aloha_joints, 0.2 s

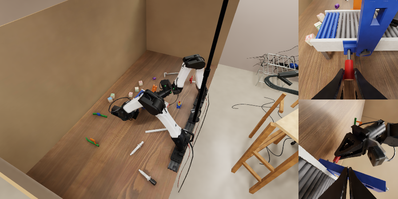R joints 36 107 33 57 -17 -109, 332 53 105, 57 77 -29, -2 36 93, 3. L joints 0 127 82 -41 59 99, 403 107 57, 4 -86 -50, -98 7 -19, 13. Camera -65 832 1046, 31 -62 -72, -90 -44 0
[0.005, 2.225, 1.424, -0.724, 1.034, 1.730, 0.15, 0.626, 1.865, 0.567, 0.994, -0.300, -1.896, 0.04]

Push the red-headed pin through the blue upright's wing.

[-0.010, 2.221, 1.408, -0.687, 1.043, 1.693, 0.00, 0.619, 1.858, 0.568, 0.997, -0.254, -1.893, 0.04]
